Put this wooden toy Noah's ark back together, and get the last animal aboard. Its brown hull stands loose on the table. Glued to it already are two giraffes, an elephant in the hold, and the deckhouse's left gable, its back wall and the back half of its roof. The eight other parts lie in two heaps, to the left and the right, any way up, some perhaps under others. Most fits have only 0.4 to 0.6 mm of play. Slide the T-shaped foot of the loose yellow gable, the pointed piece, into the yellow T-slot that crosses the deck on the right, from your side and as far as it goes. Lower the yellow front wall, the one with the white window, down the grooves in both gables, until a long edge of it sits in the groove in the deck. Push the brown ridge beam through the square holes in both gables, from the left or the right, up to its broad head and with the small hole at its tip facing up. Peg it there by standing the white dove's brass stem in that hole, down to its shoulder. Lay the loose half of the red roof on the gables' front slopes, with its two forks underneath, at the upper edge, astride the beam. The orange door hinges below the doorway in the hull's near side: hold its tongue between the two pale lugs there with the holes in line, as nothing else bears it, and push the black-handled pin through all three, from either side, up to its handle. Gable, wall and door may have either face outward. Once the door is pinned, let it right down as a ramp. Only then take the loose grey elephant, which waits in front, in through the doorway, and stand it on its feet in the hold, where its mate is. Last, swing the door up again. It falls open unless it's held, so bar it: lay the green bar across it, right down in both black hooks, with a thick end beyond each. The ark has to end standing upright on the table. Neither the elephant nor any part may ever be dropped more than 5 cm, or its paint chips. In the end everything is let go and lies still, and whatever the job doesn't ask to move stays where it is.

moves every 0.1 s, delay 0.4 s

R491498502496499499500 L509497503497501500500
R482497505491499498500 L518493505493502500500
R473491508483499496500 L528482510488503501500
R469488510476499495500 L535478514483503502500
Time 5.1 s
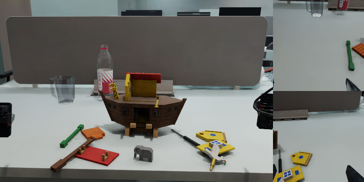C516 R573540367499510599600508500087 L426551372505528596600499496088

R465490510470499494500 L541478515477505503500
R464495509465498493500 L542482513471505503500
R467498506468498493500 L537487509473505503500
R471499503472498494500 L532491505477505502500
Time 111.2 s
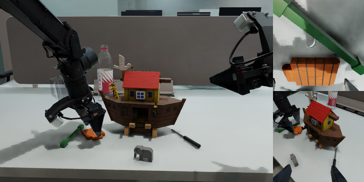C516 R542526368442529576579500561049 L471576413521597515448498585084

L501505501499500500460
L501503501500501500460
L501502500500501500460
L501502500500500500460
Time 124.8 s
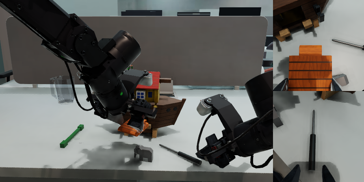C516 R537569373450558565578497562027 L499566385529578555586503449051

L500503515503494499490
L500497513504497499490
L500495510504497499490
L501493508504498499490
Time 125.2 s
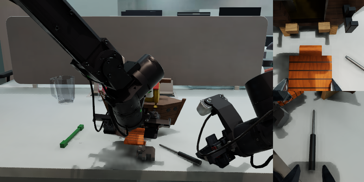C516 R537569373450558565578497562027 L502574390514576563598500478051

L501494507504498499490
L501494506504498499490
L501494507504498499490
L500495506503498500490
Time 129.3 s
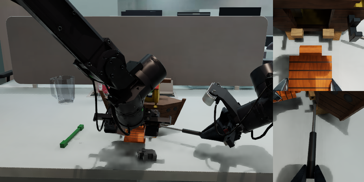C516 R542567393430554547544481588010 L501573392511574567599500483051

R488500500500496501492 L503502499
R491500497 L502502499
R496499499 L503502499
R498499499 L502502499
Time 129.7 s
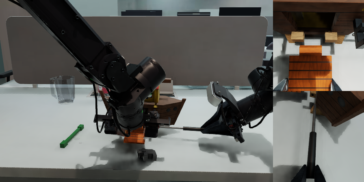C516 R544569401422554533520472594010 L501574394511573567599500483051

R498500499
hold
R499500499
R498499499
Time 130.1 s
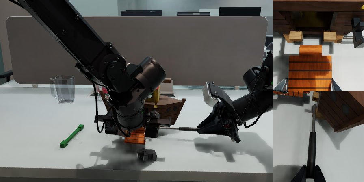C516 R541569401421553531517471594010 L501574394512574567598500482051

R499499499
R499499499
hold
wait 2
R497500500 L500500502502500499490
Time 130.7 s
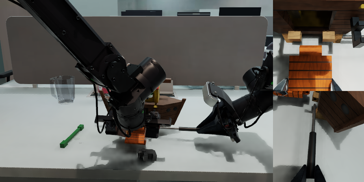C516 R541569401421553531517471594010 L502574394512574566598500482051

R494501500500501501492 L501500505503501499490
R493501501 L501499505
R495500502 L500499504
R498500502
R499501501
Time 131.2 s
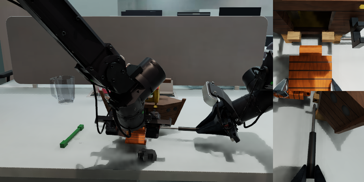C516 R540569401421553530518472594010 L502574394513573567598499482051

hold
hold
hold
hold
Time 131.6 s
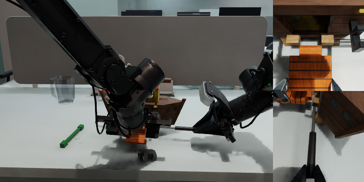C516 R539568401420552531518472594010 L502574395514572568598499481051

hold
hold
hold
hold
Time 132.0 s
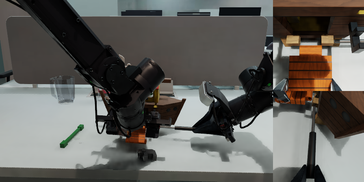C516 R538568401420552531518472594010 L502574395514572568598499481051

hold
hold
hold
R498499501 L500500499
R496499502
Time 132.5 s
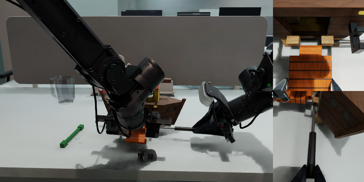C516 R538569401421552531518472594009 L502574395514572568598499481051

R496499501
R498499501
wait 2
R497500501 L500500502
R494500501499500500492 L500500505
